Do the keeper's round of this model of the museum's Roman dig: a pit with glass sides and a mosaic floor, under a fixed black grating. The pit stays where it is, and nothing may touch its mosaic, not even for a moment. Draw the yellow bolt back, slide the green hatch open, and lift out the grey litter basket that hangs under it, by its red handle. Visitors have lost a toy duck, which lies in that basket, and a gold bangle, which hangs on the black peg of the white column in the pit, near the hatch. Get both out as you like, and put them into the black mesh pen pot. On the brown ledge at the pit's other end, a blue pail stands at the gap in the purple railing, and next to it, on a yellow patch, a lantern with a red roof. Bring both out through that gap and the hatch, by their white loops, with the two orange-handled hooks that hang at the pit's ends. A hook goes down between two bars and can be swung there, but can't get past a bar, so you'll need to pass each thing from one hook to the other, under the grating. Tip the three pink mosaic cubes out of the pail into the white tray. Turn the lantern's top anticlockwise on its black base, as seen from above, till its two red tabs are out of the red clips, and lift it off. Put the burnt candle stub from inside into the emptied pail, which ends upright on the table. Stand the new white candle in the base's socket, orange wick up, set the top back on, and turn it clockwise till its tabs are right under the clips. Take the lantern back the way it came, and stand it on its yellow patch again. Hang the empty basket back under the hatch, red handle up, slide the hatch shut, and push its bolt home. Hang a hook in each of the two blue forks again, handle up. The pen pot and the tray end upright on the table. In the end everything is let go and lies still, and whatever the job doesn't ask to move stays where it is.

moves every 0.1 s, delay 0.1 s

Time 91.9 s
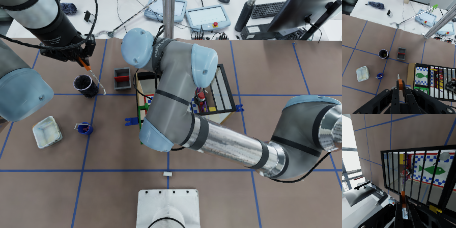C569 R522630342538585537412545488012 L445600330496599515597500524013

R538480505493499550490 L601499529500509500490
R542485504493499551490 L590500526501508500490
R542493503493499550490 L573507521501507500490
R542498502494499549490 L560514517501505500490
R539505500494499546490 L544528512500503500490
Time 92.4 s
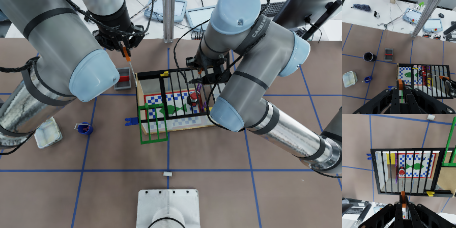C569 R533626344490595530401494487012 L472600338497599516599500516013

R536510499494499543490 L532540509
R531514497494499539490 L525555507
R528519497495499536490 L522566506
R522524495495499535490 L513566505501500493490
R517529494495499536490 L507562503502500486490
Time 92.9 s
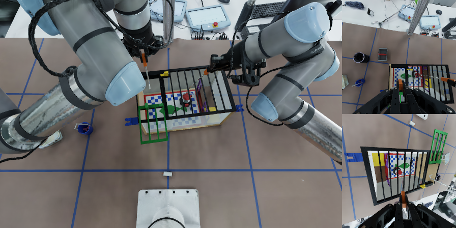C569 R540630344454585526411456487012 L480612340498599516599500514013

R510532493495500534490 L498554502504500474490
R504533491495500533490 L492548500505500465490
R500529491495500527490 L490545499506501460490
R496525490496499521490 L489543499506501458490
R497517492497499514490 L493540500506501458490
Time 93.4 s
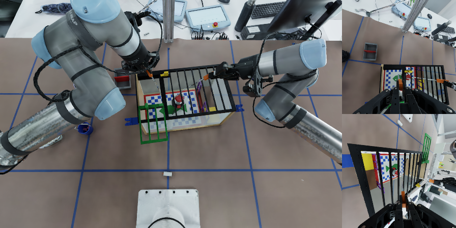C569 R542639343428565522432428490012 L481630341524595520595473514013

R498510495498500508490 L497540500505500458490
R498505497499500504490 L501539501505500461490
R499502498 L505539500504500464490
L504529499503500474490
L502520499502500483490
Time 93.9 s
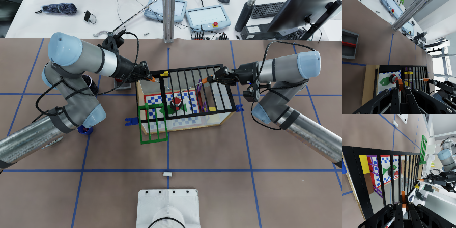C569 R541642342422559521438422491012 L482642342563573526574433510013

L501512499501500490490
L500507500501500495490
L500504500
L499502501
L499502501
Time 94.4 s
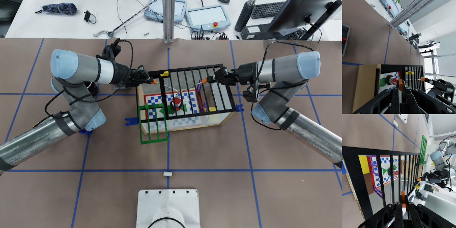C569 R541642342422559521439422492012 L482645342569568526568427509013

hold
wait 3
L500501495
R501500500 L500501489
L501501485
L502499482
